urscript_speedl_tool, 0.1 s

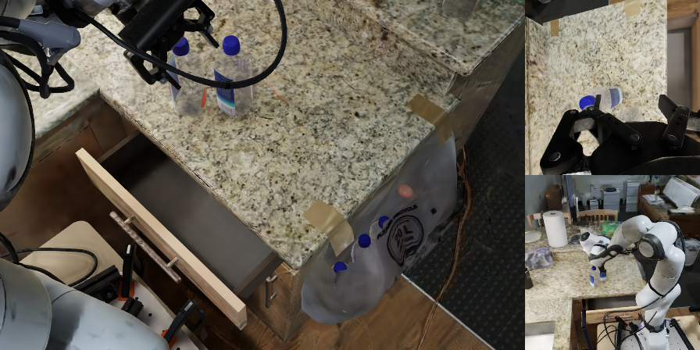R -109 656 590, 46 89 0, -66 34 -67, 88. Camera 854, 0 86 50, 100 0 0

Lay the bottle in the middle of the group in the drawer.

speedl(in_tool([0.017, -0.164, -0.039, -0.24, -0.60, -0.04]), a=5)
rq_move(1)
